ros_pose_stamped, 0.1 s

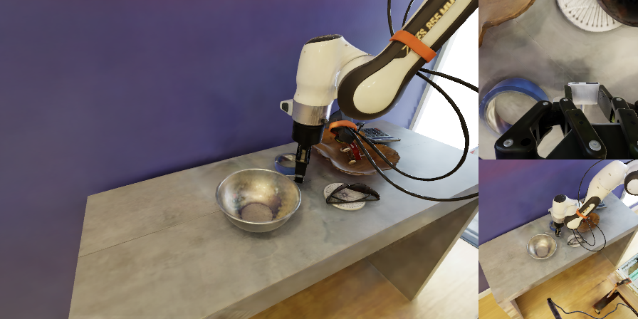R 525 346 38, 2 0 -100, -67 75 -1, 37. Camera 145 751 425, 74 -41 -53, -50 -87 -2
pose: {position: {x: 0.5250, y: 0.3459, z: 0.0379}, orientation: {x: -0.356, y: 0.934, z: -0.002, w: 0.012}}
gripper: {position: 0.0369}

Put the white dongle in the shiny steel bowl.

pose: {position: {x: 0.5073, y: 0.3451, z: 0.1139}, orientation: {x: -0.357, y: 0.934, z: -0.001, w: 0.001}}
gripper: {position: 0.0003}
